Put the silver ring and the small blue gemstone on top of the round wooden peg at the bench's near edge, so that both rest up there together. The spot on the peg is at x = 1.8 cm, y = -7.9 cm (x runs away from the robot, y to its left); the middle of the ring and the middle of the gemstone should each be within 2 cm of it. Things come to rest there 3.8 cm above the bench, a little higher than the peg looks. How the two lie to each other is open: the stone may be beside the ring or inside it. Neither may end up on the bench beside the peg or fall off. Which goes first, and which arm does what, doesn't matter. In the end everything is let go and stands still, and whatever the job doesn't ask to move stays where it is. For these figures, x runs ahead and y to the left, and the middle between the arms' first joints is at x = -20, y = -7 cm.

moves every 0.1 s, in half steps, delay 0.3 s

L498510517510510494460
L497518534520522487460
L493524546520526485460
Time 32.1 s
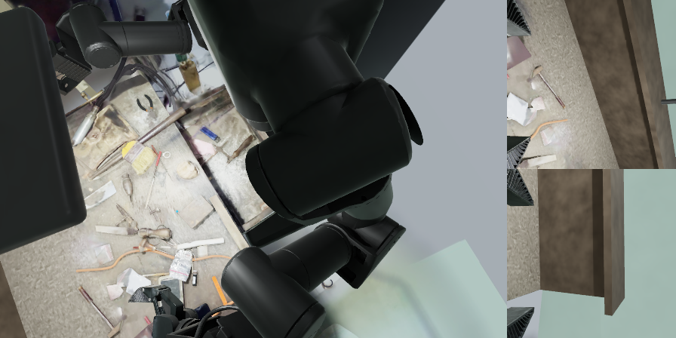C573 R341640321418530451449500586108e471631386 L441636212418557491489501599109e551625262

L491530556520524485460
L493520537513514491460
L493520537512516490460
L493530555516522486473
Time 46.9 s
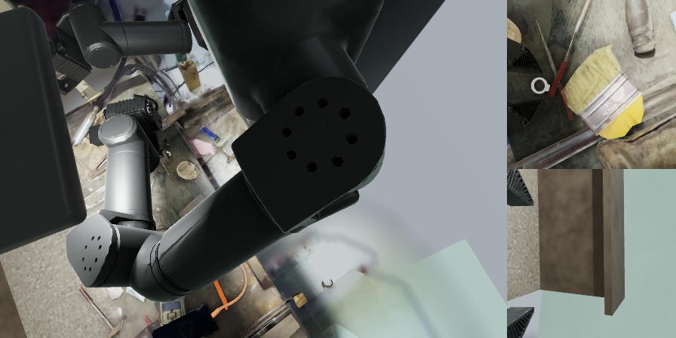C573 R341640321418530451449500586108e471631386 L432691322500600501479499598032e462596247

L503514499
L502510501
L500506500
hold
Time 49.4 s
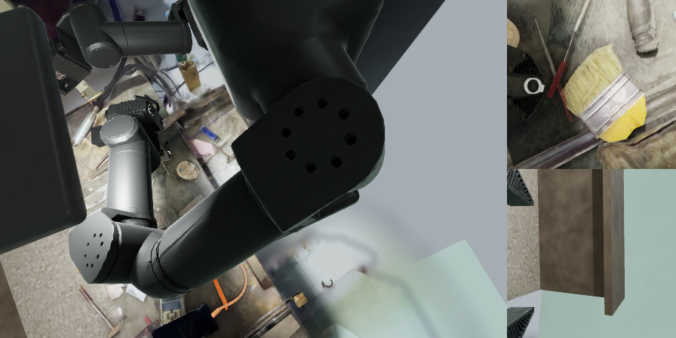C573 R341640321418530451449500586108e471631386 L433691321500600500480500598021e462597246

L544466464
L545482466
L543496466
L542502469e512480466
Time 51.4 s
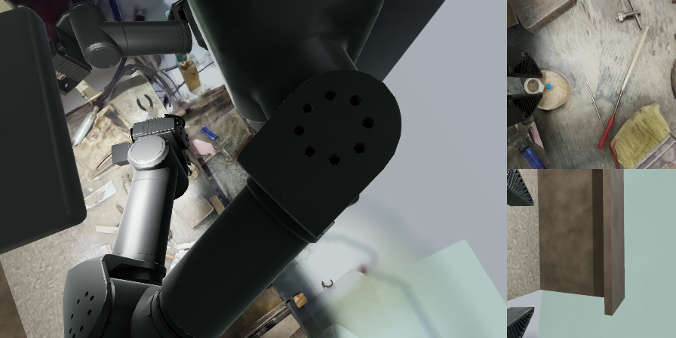C573 R341640321418530451449500586108e471631386 L452685307500600500479500598021e467587229

L499498502500500500523
L500500500500500500523
L500498500500500500520
L500496500500500500508
L500484500
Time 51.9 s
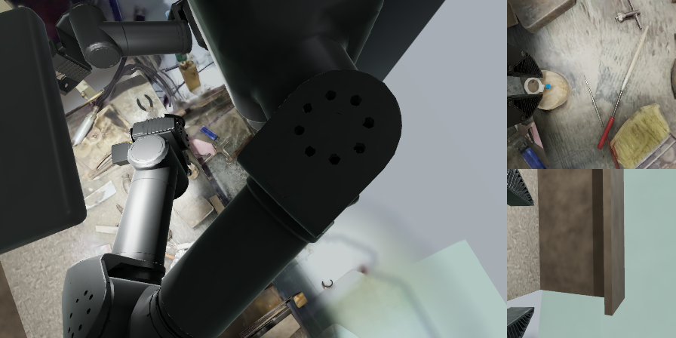C573 R341640321418530451449500586108e471631386 L452685307500600500479500598035e467587229

L500472500
L502450501
L508434502
L512428503e490458488
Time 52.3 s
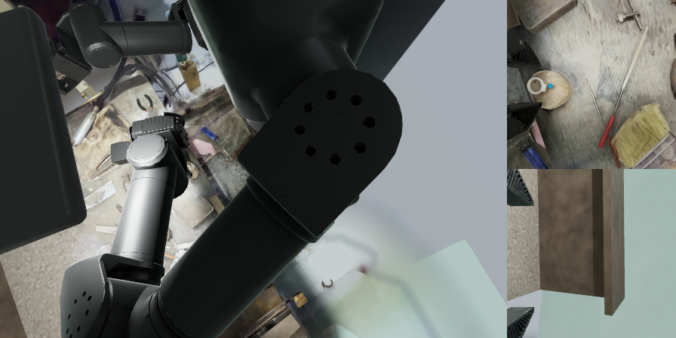C573 R341640321418530451449500586108e471631386 L452683307500600500480500598042e467586229

L513432504e486454491
L506460501
L502488501
hold
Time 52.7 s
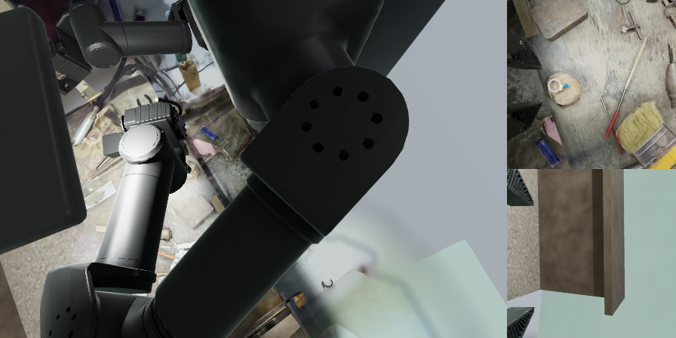C573 R341640321418530451449500586108e471631386 L454669307500600500479500598042e466581227

hold
hold
hold
hold
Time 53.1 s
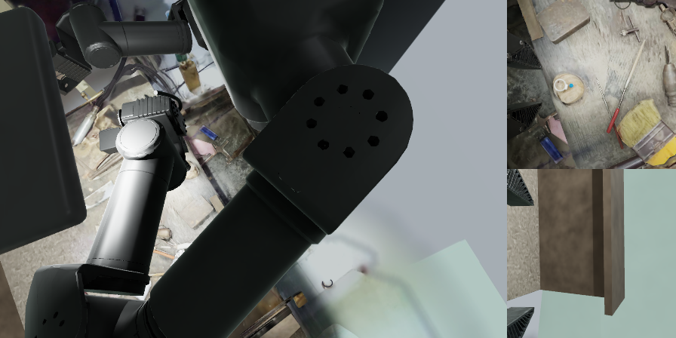C573 R341640321418530451449500586108e471631386 L454667308500600500479500598042e465578226

hold
hold
hold
hold
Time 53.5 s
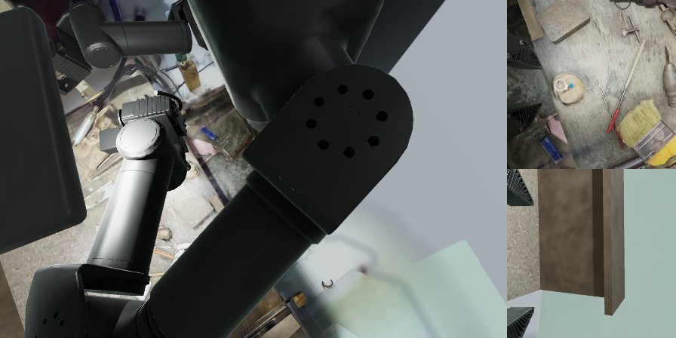C573 R341640321418530451449500586108e471631386 L454667308500600500479500598042e465578226

hold
hold
hold
hold
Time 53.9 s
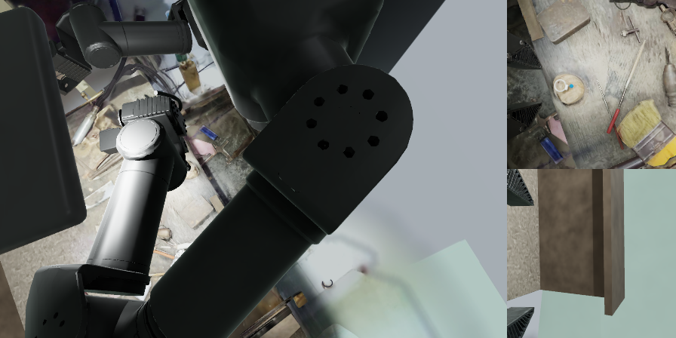C573 R341640321418530451449500586108e471631386 L454667308500600500479500598042e465578226

done
